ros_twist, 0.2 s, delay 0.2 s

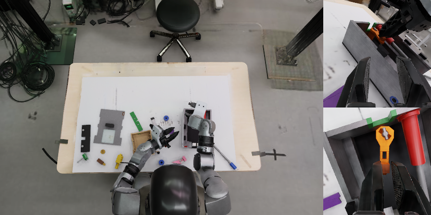R 343 -136 70, 32 -15 -94, -34 -94 3, 10. L 284 -34 94, 57 -80 -18, -66 -58 48, 29. Camera 65 38 1115, 31 -1 -95, -1 -100 1

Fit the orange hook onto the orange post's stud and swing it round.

right_twist: {linear: {x: -0.005, y: -0.025, z: -0.002}, angular: {x: 0.02, y: 0.02, z: 0.71}}
right_gripper: {position: 0.000}
left_twist: {linear: {x: 0.000, y: 0.000, z: 0.000}, angular: {x: 0.00, y: 0.00, z: 0.00}}
left_gripper: {position: 0.028}
